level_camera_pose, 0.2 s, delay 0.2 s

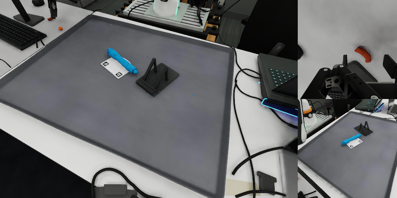R -522 385 833, -50 84 23, 29 41 -86, 64. Camera 414, 2 83 56, 100 -2 0
R369596458450584523529541414064

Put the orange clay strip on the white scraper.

R367597457451583526495527404064
